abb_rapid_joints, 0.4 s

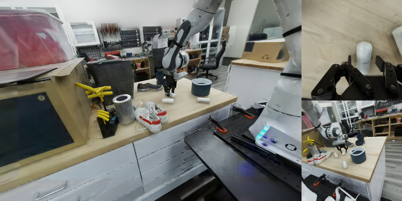R joints 14 31 -3 -120 2 150 -14, 570 113 22, 0 -1 -100, -38 93 -1, 62. Camera -99 557 407, 82 -32 -47, -41 -91 -9
MoveAbsJ [14.2,30.5,-2.9,-119.6,2.2,150.3,-13.9], vmax, fine, tool0;
g_MoveTo 61.8;

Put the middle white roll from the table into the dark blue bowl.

MoveAbsJ [13.8,30.9,-2.6,-119.0,2.6,150.0,-14.3], vmax, fine, tool0;
g_MoveTo 62.2;
